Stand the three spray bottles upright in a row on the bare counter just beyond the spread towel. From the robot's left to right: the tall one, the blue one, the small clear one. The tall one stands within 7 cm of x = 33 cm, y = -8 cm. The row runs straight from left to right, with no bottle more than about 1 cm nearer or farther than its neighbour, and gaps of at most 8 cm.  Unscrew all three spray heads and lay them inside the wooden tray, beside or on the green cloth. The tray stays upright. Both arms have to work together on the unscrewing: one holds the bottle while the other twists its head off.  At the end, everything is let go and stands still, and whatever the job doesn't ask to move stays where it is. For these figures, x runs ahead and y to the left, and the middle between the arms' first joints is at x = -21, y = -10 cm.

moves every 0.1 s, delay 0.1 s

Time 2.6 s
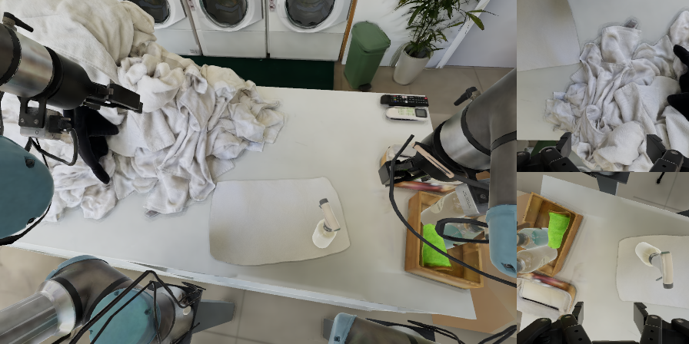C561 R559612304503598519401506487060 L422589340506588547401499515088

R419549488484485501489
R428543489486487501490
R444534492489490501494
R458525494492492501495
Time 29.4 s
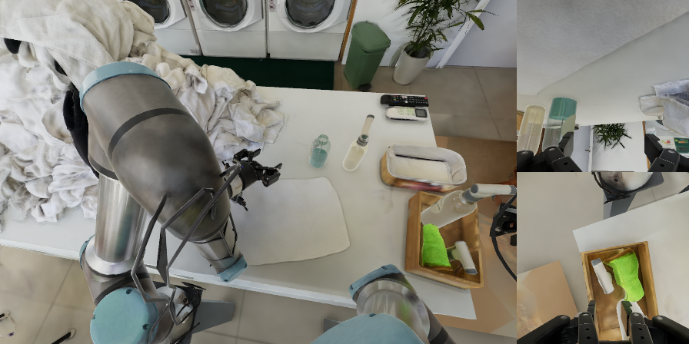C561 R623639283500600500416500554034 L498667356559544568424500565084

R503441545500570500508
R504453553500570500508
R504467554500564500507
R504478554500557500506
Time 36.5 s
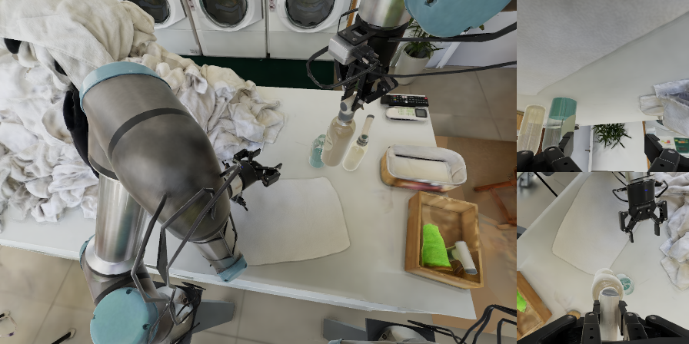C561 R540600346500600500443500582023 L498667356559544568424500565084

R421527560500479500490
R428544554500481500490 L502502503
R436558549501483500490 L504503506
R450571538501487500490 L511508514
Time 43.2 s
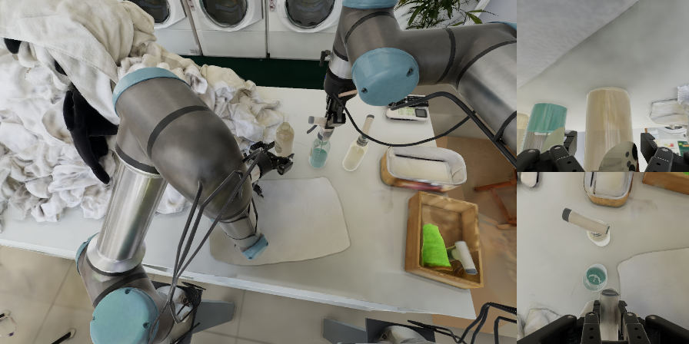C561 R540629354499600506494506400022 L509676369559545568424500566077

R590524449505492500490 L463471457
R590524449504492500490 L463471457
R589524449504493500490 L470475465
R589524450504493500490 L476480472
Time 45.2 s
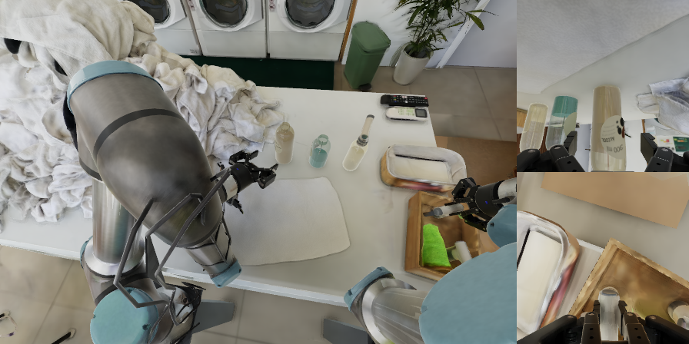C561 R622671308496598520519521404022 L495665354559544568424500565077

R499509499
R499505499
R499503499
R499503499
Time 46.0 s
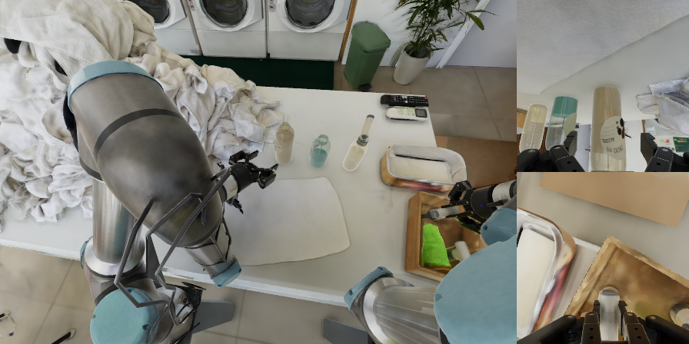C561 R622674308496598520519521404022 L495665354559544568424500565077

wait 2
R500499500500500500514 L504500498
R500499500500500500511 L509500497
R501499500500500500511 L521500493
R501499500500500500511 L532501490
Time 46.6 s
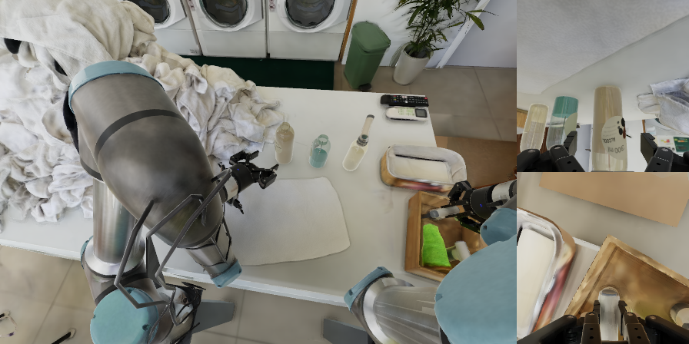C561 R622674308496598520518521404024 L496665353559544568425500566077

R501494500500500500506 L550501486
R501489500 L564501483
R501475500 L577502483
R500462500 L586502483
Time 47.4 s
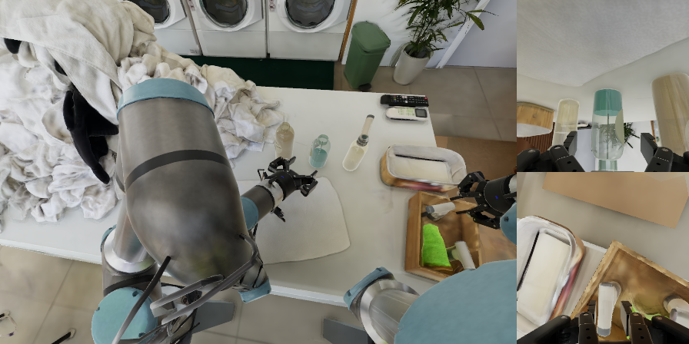C561 R622661309496598520519521404033 L528667347559544568425500566077

R470412525498486497500 L584502499500500499496
R459418535497480496500 L574501501
R446434546495474494505 L557501502500500499495
R437449555494469494505 L543501502
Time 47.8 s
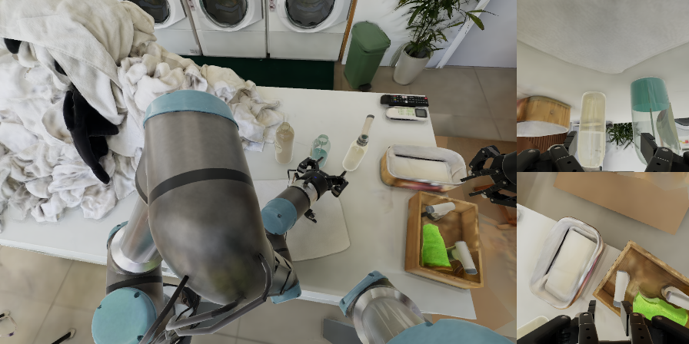C561 R616640314496598518529519406033 L548667346559544568425500566076

R430467562493466493507 L527500502
R425480566493464493507 L516500501
R423490568493463494505 L509500501
R421495569493462494500 L505500500
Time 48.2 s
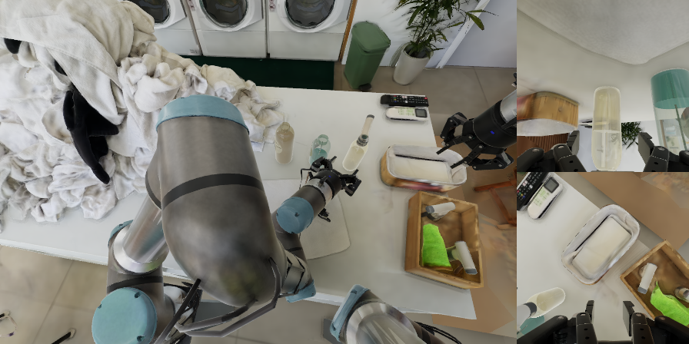C561 R601630328497599512555512417039 L556667347559544568425500566072

R422499569493462495505 L503500500
R423500568493462496500
R430501561493466497500
R438502555493469498500
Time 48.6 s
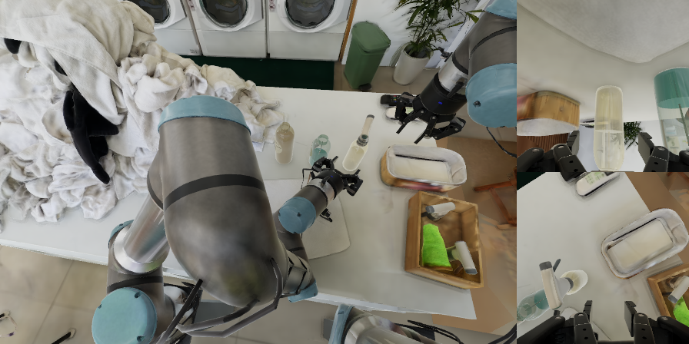C561 R582628345499600506578505438043 L557667347559544568425500566072

R452502542495476498500
R464502532496482499500
R477502520497489499500
R486502512498494499500
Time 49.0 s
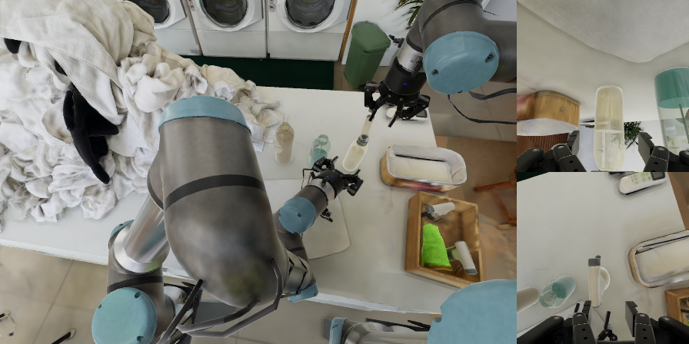C561 R570628356499600501590501456044 L557667347559544568425500566072

R493502506499497500500
R496502503
R498502502
R499501501
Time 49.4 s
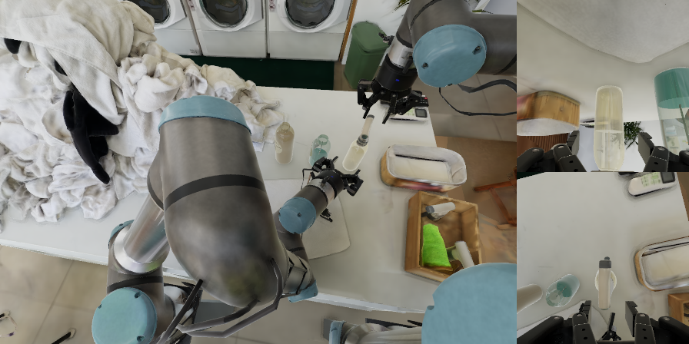C561 R567629358500600500591500459044 L557667347559544568425500566072

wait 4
R501504501 L502501503500499500500
R501509502 L504503506500498500500
R501521504500499499500 L510508514500496500500
R500532505 L516514522500494501500
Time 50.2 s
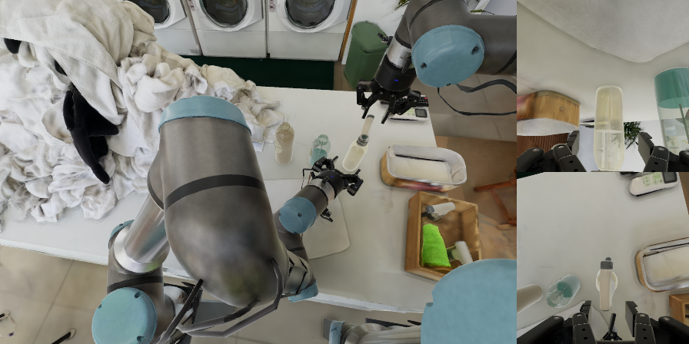C561 R567630359500600500592500460044 L558667347559544568424500565072

R500541504 L521519530500490501500
R500547503 L524522535500487501500
R500542501 L525523537500484500500
R500535500 L525522537500482500500
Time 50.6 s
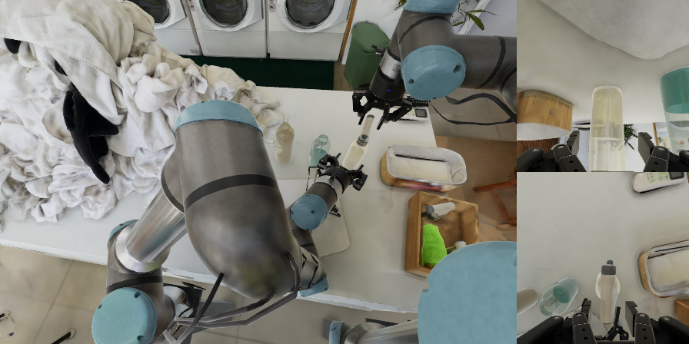C561 R567638360500600500592500460044 L562671354554544572420500560072

R500523500 L520519531500484500500
R500514500 L516515525501486500500
R500508500 L511510516501491500500
R500504500 L507506510501494500500
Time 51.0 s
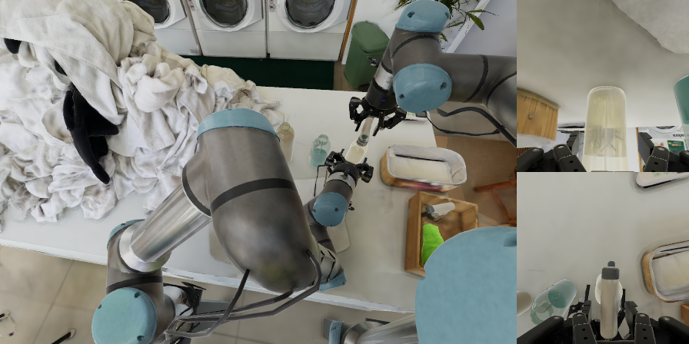C561 R567645360500600500592500461044 L567676362543544579413500548072

R500502499 L504504505500497500500
L502502502
L501502501
hold
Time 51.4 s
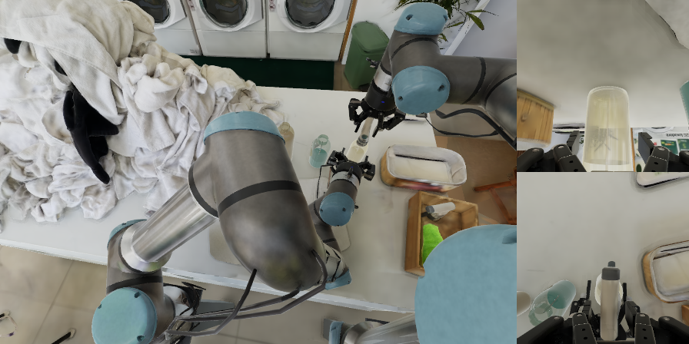C561 R567646360500600500592500461044 L568677363541544580411500545072

hold
hold
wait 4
R500499500500500501460 L501499499500500500460
R501499500500500501460 L501499499500500500460
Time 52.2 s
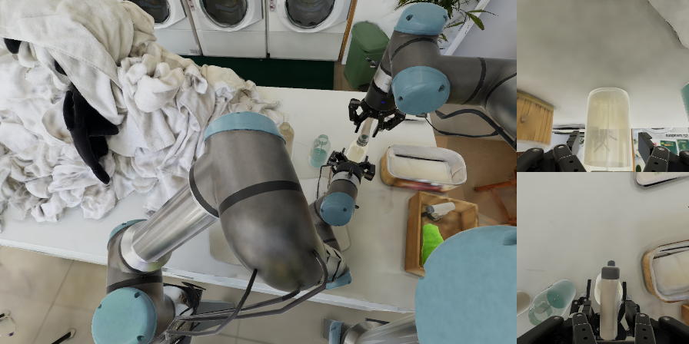C561 R567646360500600500592500461044 L569677363540544580411500545072

R501499501500500501460 L501499499500500500460
hold
R501499501500500500471 L501499499500500500460
R501500500500500500479 L501499500500500500460
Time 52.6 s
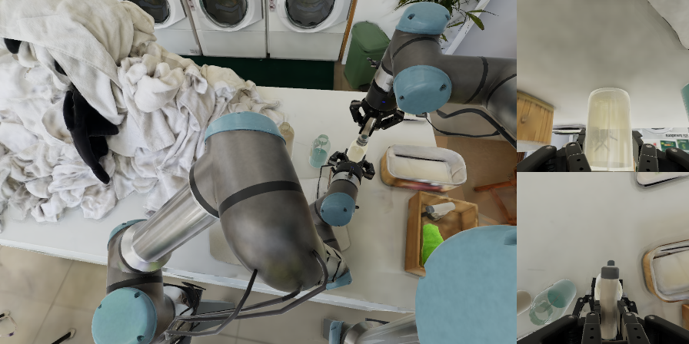C561 R567645360500600500592500461021 L569677363540544580411500545054

R500500500500500500479 L501499500500500500460
R500500500500500500479 L501500500500500500460
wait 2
R500500500500492500490
R499501500500484500490
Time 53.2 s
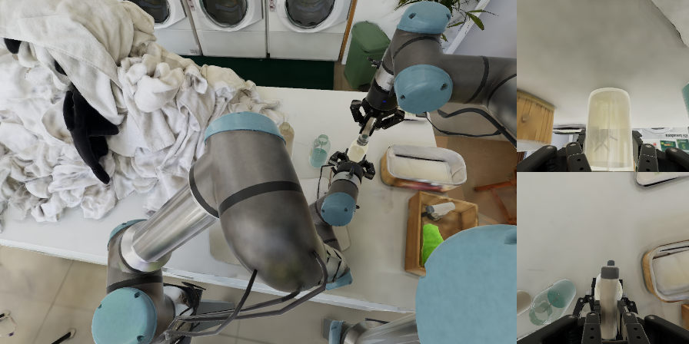C561 R567645360500600500592500461021 L569677363540544580411500545054

R499501499500467500490
R499501498500453500490
R500500498500441500490
R500500497500434500490
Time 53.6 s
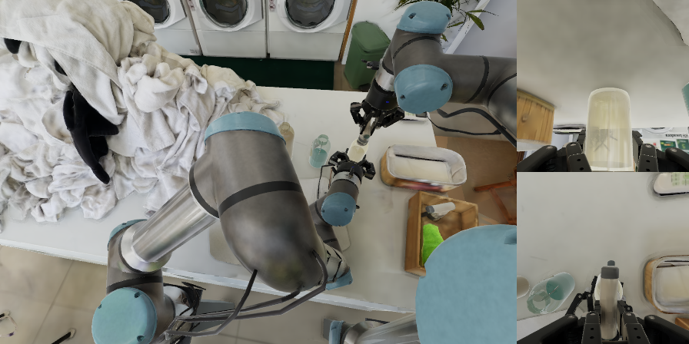C561 R567645360500600500599500483021 L569677363540544580411500545054

R500500497500429500490
R500499496500427500490
R500498496500426500490
R500497496500426500490
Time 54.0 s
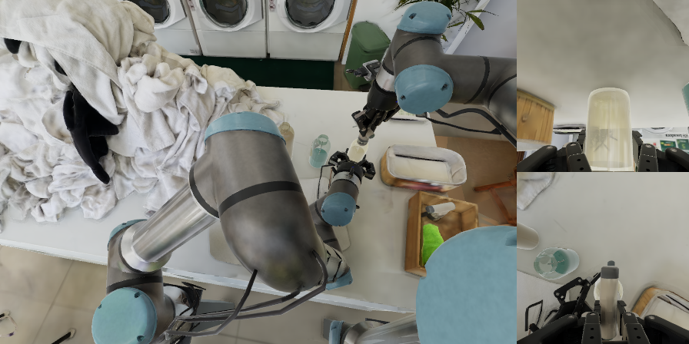C561 R567645359500600500592500540021 L569677363540544580411500545054

R501495497500427500490
R501493497500428500490
R501489498500431500490
R502485498500435500490
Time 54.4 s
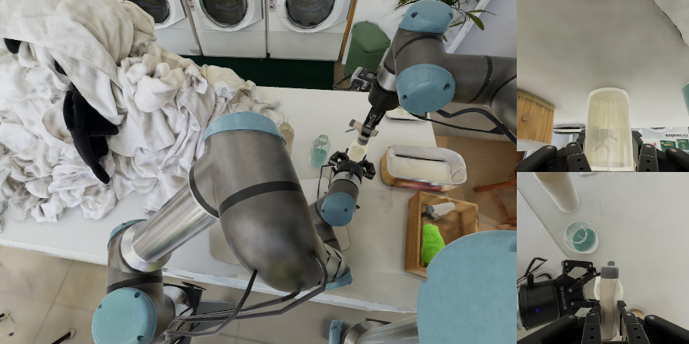C561 R568644359500600500552500585021 L569677363540544580411500545054

R501482498500444500490
R501480499500452500490
R501482499500465500490
R501485499500475500490
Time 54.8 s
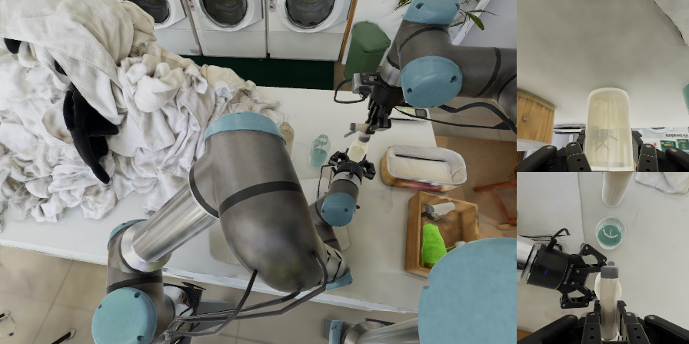C561 R568640359500600500506500600021 L569677363540544580411500545054

R501489499500485500490
R501493499500491500490
R500496499500496500490
R500498499
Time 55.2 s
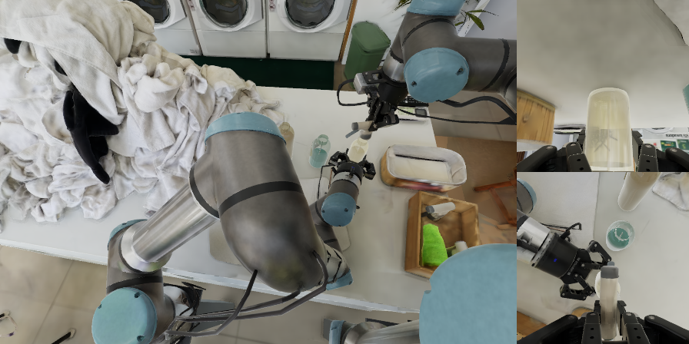C561 R568637359500600500490500599021 L569677363540544580411500545054

hold
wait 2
R501495499
R501491498500501500490
R511489489500512500490 L499500500500500500518
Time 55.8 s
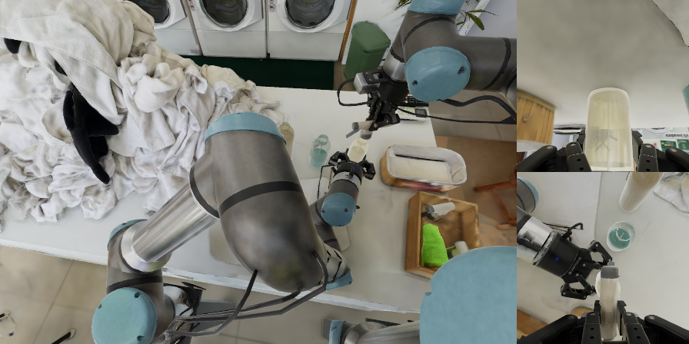C561 R568636358500600500488500599021 L569677363540544580411500545054

R521489479500523500490 L500501500500500500518
R535495465500539500490 L500501500500500500518
R546502453499551500490 L500502500500500500518
R554509444499560500490 L497499496500503500517
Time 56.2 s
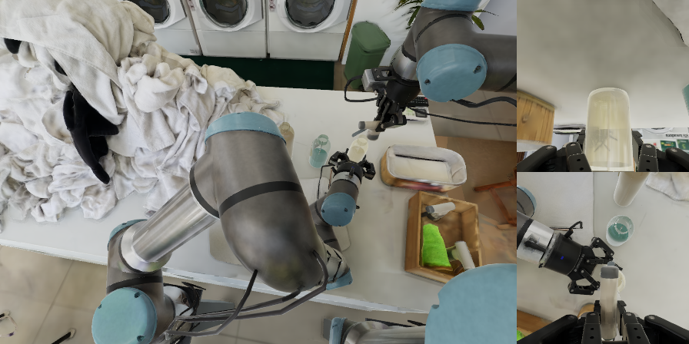C561 R573634354500600500505500600021 L569677363540544580411500545062

R559515439500566500490 L495497492500505500500
R562519436500569500490 L488489480500511500500
R563522434500571500490 L482481470500516500500
R563524433500572500490 L472474461500518500500
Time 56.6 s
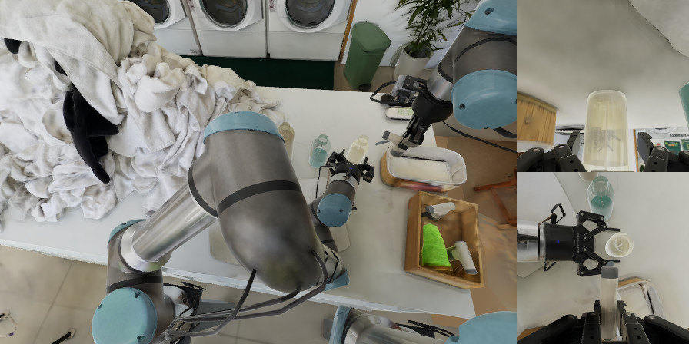C561 R587637340500600500555500584021 L568677361544544579413500549072

R563524433500572500490 L464469455500519500500
R563525433500572500490 L452469455500514500500
R563526433500572500490 L443469456500509500500
R563529433500572500490 L433472459500503500508
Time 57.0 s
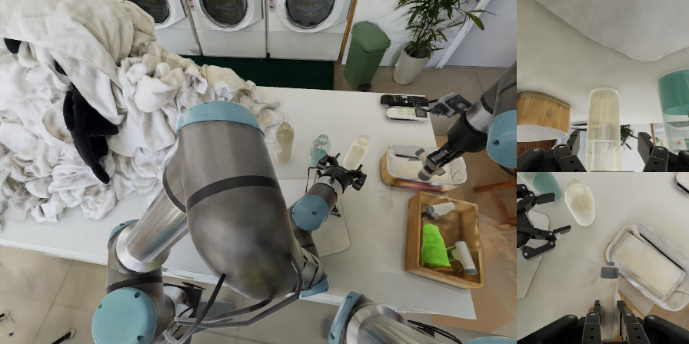C561 R602642324500600500593500538021 L559670352554544572420500560072

R563532433500572500490 L427474463500498499508
R561541436500570500490 L422476466500495499512
R559549438500568500490 L420477468500493499512
R544562453500551500490 L423479471500493500511
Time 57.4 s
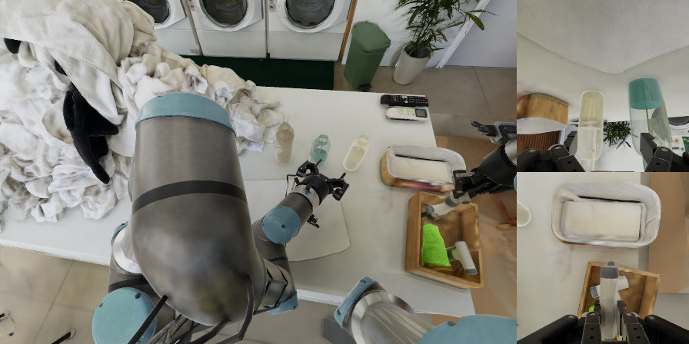C561 R618650308500600500598500479021 L542664342554544571421500561078

R529571467500535500490 L428481474500493500507
R516569481500520500490 L442485479500494500506
R507563489500510500490 L455488484500495500505
R503550494500505500490 L471492490500497500500
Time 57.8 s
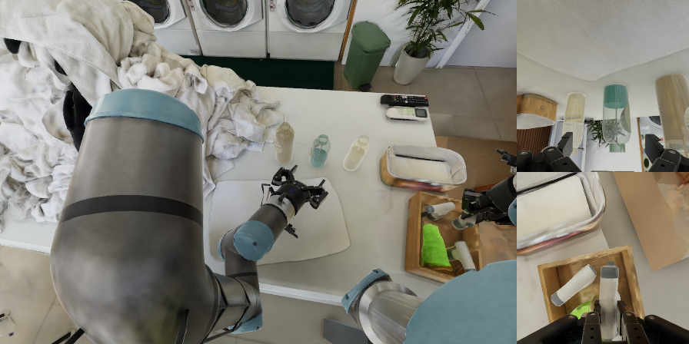C561 R626665299500600500585500447021 L525660336550544574417500556086

R501539497 L483495494
R500526498 L491497497
R500516499 L496498498
R499509499 L498499499
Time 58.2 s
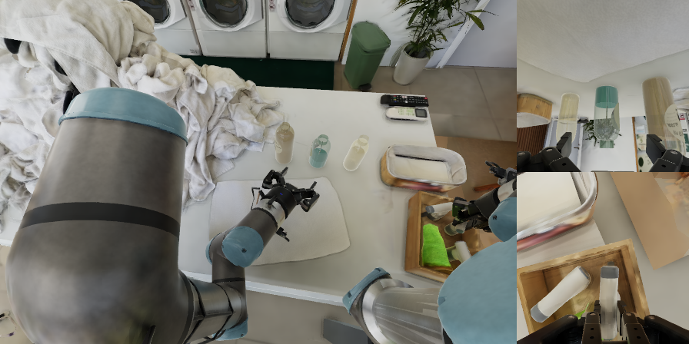C561 R627674298500600500583500444021 L520658334549544575416500554088

R499505499
R499503500
R499502500
hold
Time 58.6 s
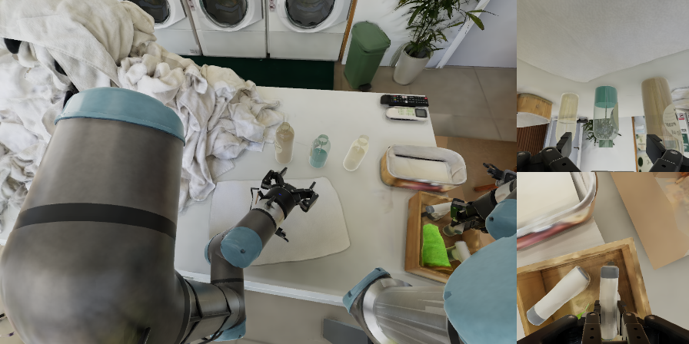C561 R627676298500600500583500444021 L519658334549544575416500554088

hold
hold
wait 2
R500500500500500500514
R501500500500500500511
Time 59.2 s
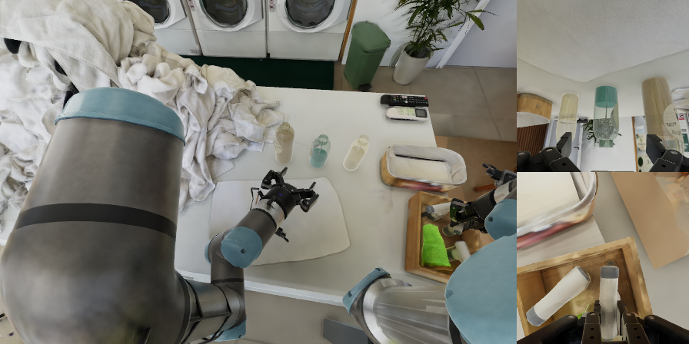C561 R627676298500600500583500444021 L519658334549544575416500554088

R501500500500500500511
R501499500500500500511
R501495500500500500506
R501490500
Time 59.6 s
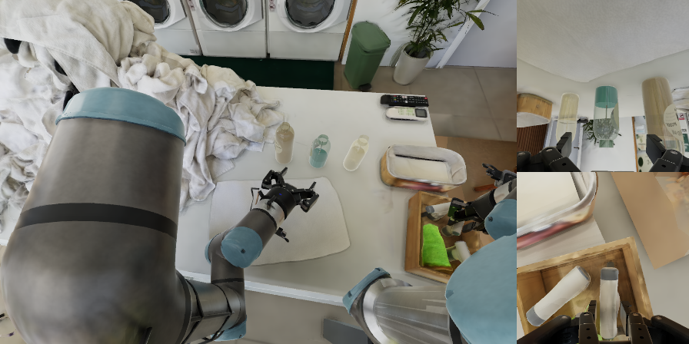C561 R627676298500600500583500444032 L519658334549544575416500554088

R501475500
R500462500
R500443500500500500507
R500428500500500500507
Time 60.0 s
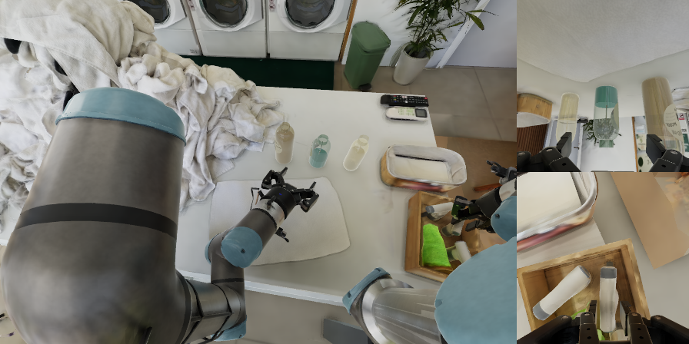C561 R627672298500600500583500444031 L519658334549544575416500554088

R500416500500500500519
R500409500500500500519
R499414499500500500520
R499421499500500500519
